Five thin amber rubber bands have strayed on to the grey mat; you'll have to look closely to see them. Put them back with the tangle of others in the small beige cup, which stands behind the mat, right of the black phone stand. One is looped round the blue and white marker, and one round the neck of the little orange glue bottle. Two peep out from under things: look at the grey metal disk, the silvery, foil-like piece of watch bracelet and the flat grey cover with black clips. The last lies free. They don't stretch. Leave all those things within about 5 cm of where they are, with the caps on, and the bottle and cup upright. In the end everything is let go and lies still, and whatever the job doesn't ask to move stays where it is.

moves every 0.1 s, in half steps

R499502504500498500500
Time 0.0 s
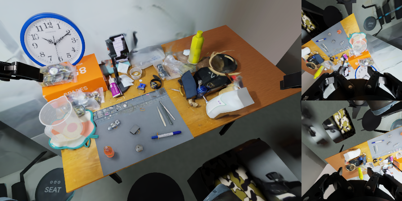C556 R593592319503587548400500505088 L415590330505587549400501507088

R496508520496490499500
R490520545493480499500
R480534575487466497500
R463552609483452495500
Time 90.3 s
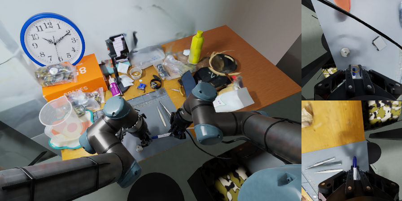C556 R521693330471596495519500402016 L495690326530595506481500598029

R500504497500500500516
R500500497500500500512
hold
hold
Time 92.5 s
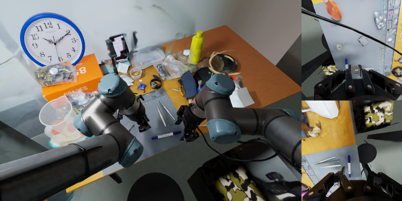C556 R528677325471596495519500402070 L494675335530595506481500598029

R505496497 L500504497
R505496497 L500504497
R505496497 L500504497
R505496497 L500504497
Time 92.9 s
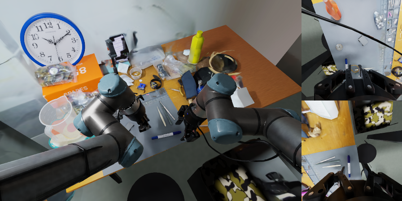C556 R528676325471596495519500402070 L494675335531595506481500598029

R507496495 L498506496
R507496495 L500504497
R505496497
R504498498
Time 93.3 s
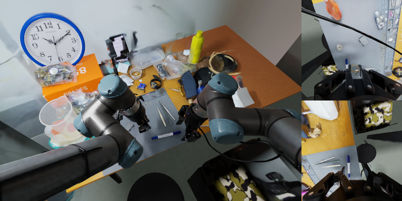C556 R529676325471596495519500402070 L494675334531595506481500598029

hold
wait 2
L499498504500498500490
L500500516500492503490
L501500535500482503490
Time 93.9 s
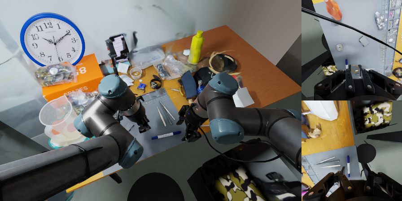C556 R529676324471596494519500402070 L494676335530595506480500598029

L502500558500470506490
L503498582502456507490
L501500605503444508490
L499500626505432510490
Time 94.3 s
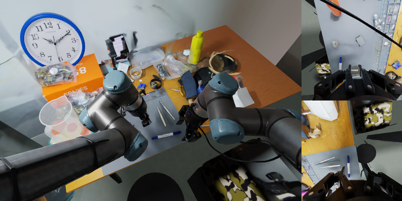C556 R529676324471596494519500402070 L494676343526596511464499593029

L496502645506422508490
L492502661509412508490
L487502672510406506490
L484504683513400503490
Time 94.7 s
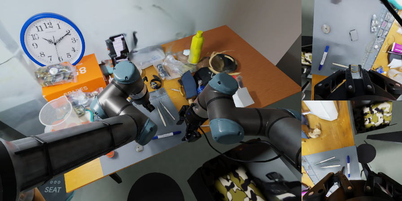C556 R529676325471596494519500402070 L493676359518596520438495579029

L477504687517396502490
L472504690518392500490
L467504689523392498490
L462504687525392495490
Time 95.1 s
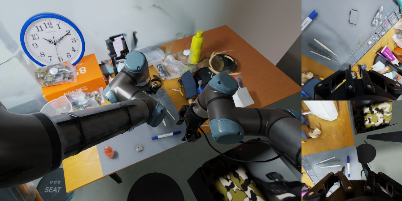C556 R529676325471596494519500402070 L490677381505595531411490544029

L458504681527396494490
L456506672531400492490
L453506661532406491490
L455504646532412491490
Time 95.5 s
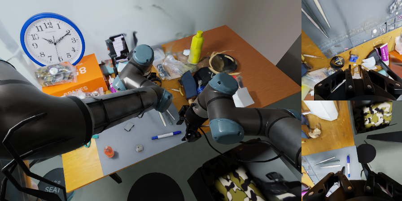C556 R529676325471596494519500402070 L485678405489590542401490497029

L455504631530422489490
L458502615528430490490
L461502596525442490490
L468502576521454492490
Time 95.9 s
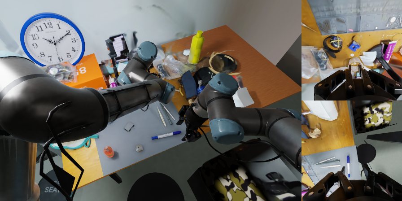C556 R529676325471596494519500402070 L480679419479585548406496466029

L477500554515466495490
L485500535510478498490
L492498522507488498490
L497498513503494500490
